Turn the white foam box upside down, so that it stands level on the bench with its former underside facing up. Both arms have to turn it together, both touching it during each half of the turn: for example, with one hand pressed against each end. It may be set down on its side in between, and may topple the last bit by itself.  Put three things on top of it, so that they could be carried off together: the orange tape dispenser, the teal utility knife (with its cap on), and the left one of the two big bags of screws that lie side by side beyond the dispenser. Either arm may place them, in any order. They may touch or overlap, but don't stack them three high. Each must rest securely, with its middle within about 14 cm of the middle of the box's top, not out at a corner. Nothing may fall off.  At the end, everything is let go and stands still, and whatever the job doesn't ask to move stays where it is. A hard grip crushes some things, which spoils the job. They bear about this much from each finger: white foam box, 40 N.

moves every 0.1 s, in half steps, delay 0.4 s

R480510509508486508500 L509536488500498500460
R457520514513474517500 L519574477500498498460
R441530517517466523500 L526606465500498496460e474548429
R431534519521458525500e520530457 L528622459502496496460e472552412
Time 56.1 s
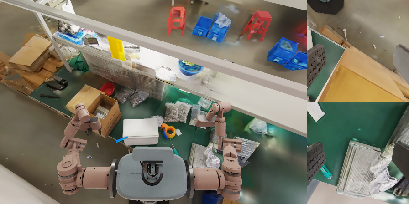C557 R602808385499600499600501499081e622774340 L393798372500600491400499491082e361766341

R427536518523458527500e525530451 L528628463504494494471
R429536516525458527500 L534632468508494490489
R427538512525458527500 L547626490519492483500
R425536512525458527500 L560620511527488477500
R425536508523460527500 L565594521536486468500e507548356
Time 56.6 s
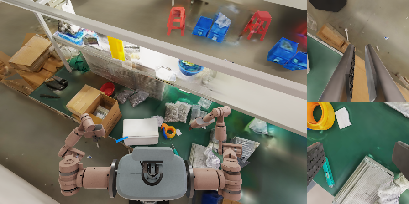C557 R587814390479597512594517530081e623780333 L398820367503600494401503487006e358776326

R424536506523460527500 L569570526542486462500e514540339
R422536504525460527500 L561540521542484458500
R422534502527460529500 L557520515542484456500
R420534496527462529500 L546504510540482454500
R418534496525462527500 L542494508536482452500
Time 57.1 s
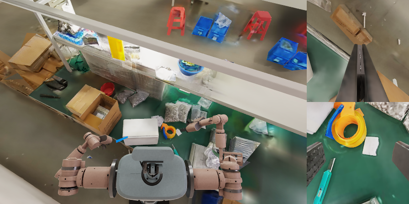C557 R566822396446582520563524574081e623789320 L414850372526593526407532482000e357789292

R416532494527462527500 L540480510533478450500
R414528492529462529500 L537466516531476447500
R421526488525466527500 L531456518527478447500
R425522486523468525500 L525450521521480449500
R437516487519472521500 L513460519514486459500
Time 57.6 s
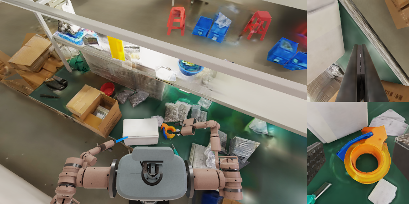C557 R547830396422561515529512595081e617793315 L426850377551562560428569490000e359789263

R447514487515478517500 L509466516514490469500e473490559
R468506492508488508500 L505480510509496486500e499502522
R488500495 L504494502
R498500496
R498502496
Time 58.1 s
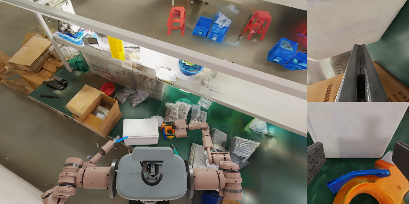C557 R528836394408539502497488599081e606792322 L432837383557520580469595498000e348783268

R498502496
R498502496
hold
R486504497 L509502514
R472504497 L519504527
R466504496500502500500 L522504533
R466504496 L522504533
R470504494 L523502529
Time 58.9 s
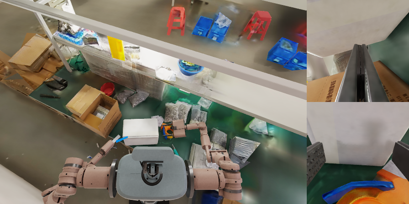C557 R526836394407538500496488599081e603791324 L434837384557519580470596499000e349784272

R472502497 L523500521
R478502497 L521500511
R482500497 L518500505
R490500499 L510500501
R496502498 L506500500
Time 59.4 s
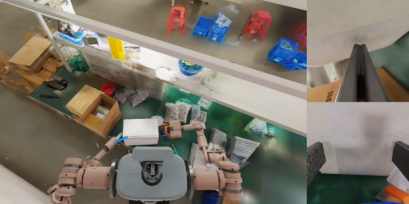C557 R518836393407538501496488599081e600792323 L439838390558519580470595499000e354788275

R496502498 L506500498
L506500496
L504500496
L504500498
L506500498
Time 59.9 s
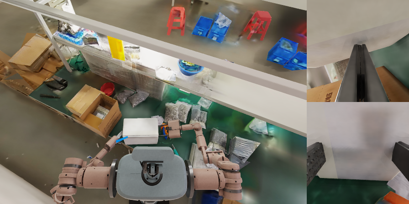C557 R516836393407538502497488599081e598792323 L440838393556519581470595499000e357789275

L506500496
L504500498
R498500498 L504500498
R498486494499500510500 L506486494
R497474488497500520500 L504472492
R497462486477500517500 L505462490500502498500
R497456486459500512500 L505456488e502498470
R495454486455502512500 L503456488500504498500
R495456484451504512500 L503460486
R497466480451504514500 L503468484498504500500e516504463
R497474480451506514500 L505474484498504500500e514502469
R495482480449508511500 L505486484500504500500
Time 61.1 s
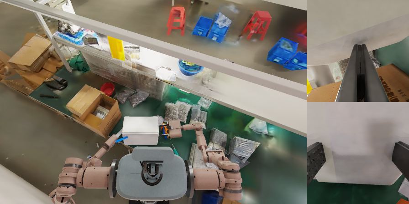C557 R516828390403525496500513599081e598792324 L440827392557517580471596500000e357789269

R495490480449508511500 L505492484
R497498480449510511500 L505498484500504500500
R497500480451512512500 L505500486498506500500
R495502480451512512500 L505502488
R495502484449512509500 L503500490
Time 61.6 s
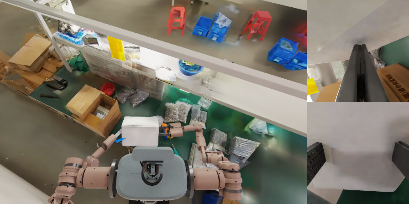C557 R516821386401512494502554584081e596793323 L440822389559518579470596501000e357788265

R497502488450512507500 L503500490500502500500
R499502488450512507500 L504502492
R498502492450512505500 L504502494
R498502496450512505500 L504500496
R498500500452512504500 L504500498
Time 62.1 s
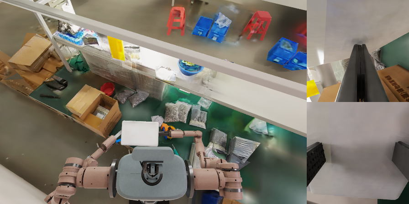C557 R515821381400501502502588548081e593797314 L440821386561518577470595501000e353786265

R498500500450512501500 L504500500
R498500502450514501500 L504502502
R498502502452514500500 L504502504
R498500502450512497500 L504500504
R500500502450510497500 L504500504
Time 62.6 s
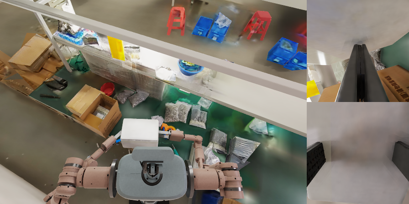C557 R515821381401500513500600500081e590801304 L440821385561518577470595501000e352785265

R500500504452510496500 L506500506
R500500506450510493500 L506500506
R498502506450510493500 L504504506
R498504506452508492500e482496509 L504508506
R500514506450508491500e485494519 L504516504
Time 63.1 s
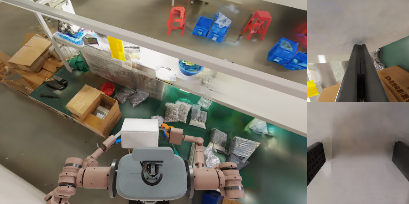C557 R516821383403511523498588452081e586802295 L440822387561518577470595501000e352785267

R498520506450506491500 L506522502
R498530504452504490500 L506532502
R500534504454504490500 L504540502
R498536504460502492500 L504542500e503504524
R498536504466500492500 L504542500e509508516
